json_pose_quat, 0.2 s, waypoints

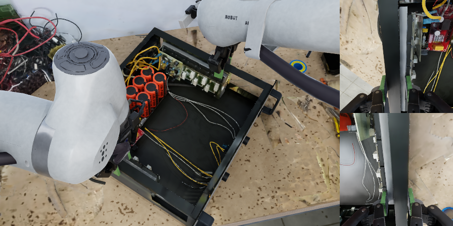R 674 -199 108, -6 -1 -100, 73 -69 -4, 36. L 460 92 121, -4 1 -100, 73 -68 -3, 34. Camera 204 30 771, 48 -9 -87, -19 -98 0
{"right": {"position": [0.674, -0.199, 0.108], "rotation": [0.009, -0.918, -0.396, 0.031], "gripper": 0.036}, "left": {"position": [0.460, 0.092, 0.121], "rotation": [0.012, -0.916, -0.400, 0.014], "gripper": 0.034}}

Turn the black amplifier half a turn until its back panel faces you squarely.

{"right": {"gripper": 0.054}, "left": {"gripper": 0.054}}
